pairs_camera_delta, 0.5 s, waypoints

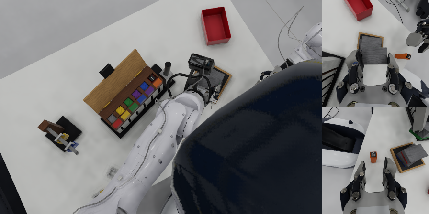R 314 -32 949, -63 65 43, -67 -73 12, 48. L 150 -75 932, 45 -44 78, 88 35 -31, 63. Camera 1023, 0 -19 -98

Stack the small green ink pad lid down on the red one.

R: position x=+4 y=-2 z=+5 rotation rx=+0.0 ry=+1.2 rz=-0.6 grip=-1 | L: position x=+13 y=-20 z=+16 rotation rx=-2.1 ry=-9.2 rz=+4.4 grip=-41
